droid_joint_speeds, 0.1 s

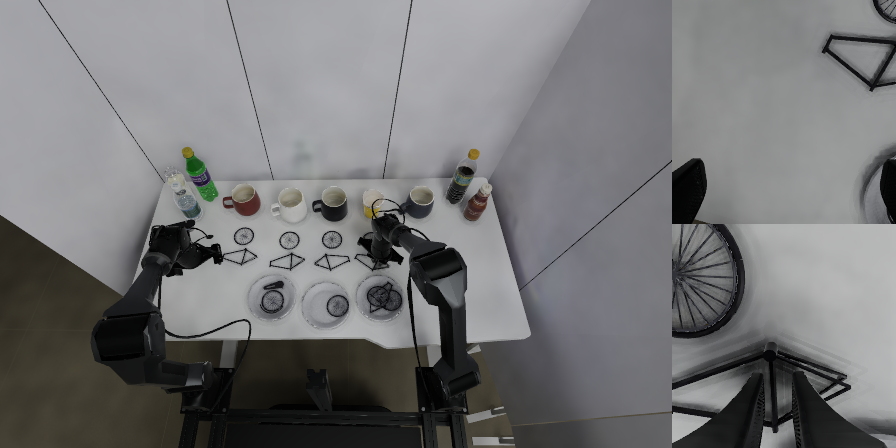R joints 20 124 -77 -2 48 50, 368 -161 17, 1 1 -100, -47 -88 -1, 15. L joints 7 85 -56 3 54 -15, 293 348 145, 15 5 -99, 31 -95 0, 99. Camera -122 -43 1077, 51 1 -86, 1 -100 -1

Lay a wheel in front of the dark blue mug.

[0.18, -0.45, 0.33, -0.12, 0.21, 0.27, 0.85, 0.00, 0.00, 0.00, 0.00, 0.00, 0.00, 0.00]
